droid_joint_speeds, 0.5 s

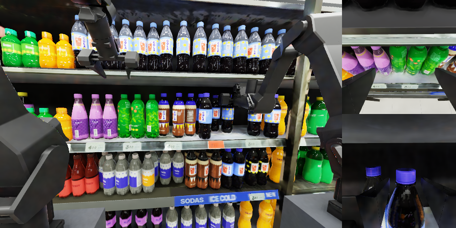R joints -12 114 54 70 -9 2, 530 -327 215, 98 -3 17, -3 -100 0, 45. L joints -1 69 73 -44 -1 0, 352 250 287, 77 1 -64, 1 -100 0, 86. Camera -134 77 194, 99 -8 -11, -8 -100 1

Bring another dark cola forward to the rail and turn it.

[0.00, 0.06, 0.09, -0.03, -0.03, 0.00, 0.79, 0.00, 0.00, 0.00, 0.00, 0.00, 0.00, 0.00]
